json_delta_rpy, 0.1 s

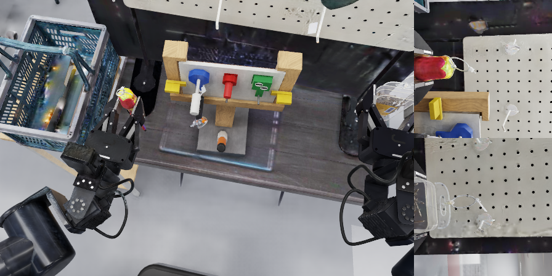R 551 -207 330, 100 1 -3, 0 -100 -4, 62. L 472 247 267, 100 -5 -1, -5 -100 0, 30. Camera 231 46 857, 32 7 -94, 21 -98 0

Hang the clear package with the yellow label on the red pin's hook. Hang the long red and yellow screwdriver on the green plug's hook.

{"right": {"position": {"x": -5.9, "y": 10.5, "z": -3.9}, "rotation": {"roll": -0.3, "pitch": 0.2, "yaw": 0.4}, "grip": 0.46}, "left": {"position": {"x": -8.4, "y": -3.3, "z": -9.2}, "rotation": {"roll": 0.3, "pitch": -0.6, "yaw": -0.6}, "grip": 0.16}}
